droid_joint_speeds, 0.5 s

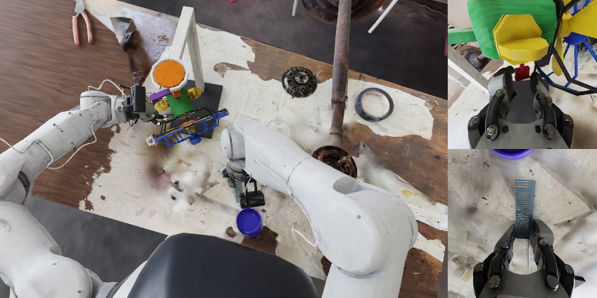R joints -139 99 127 -85 -103 -22 -56, 339 -6 18, -23 -5 -97, -42 91 5, 25. L joints 12 -26 6 -76 57 -36 55, 482 217 139, 29 -96 -3, -91 -27 -32, 26. Camera 203 4 833, 27 7 -96, 26 -97 0

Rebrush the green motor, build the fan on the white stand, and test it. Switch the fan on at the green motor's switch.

[-0.05, -0.05, 0.06, 0.00, -0.07, -0.07, 0.00, 0.63, -0.02, 0.04, -0.01, -0.07, -0.03, -0.01, -0.05, 1.00]
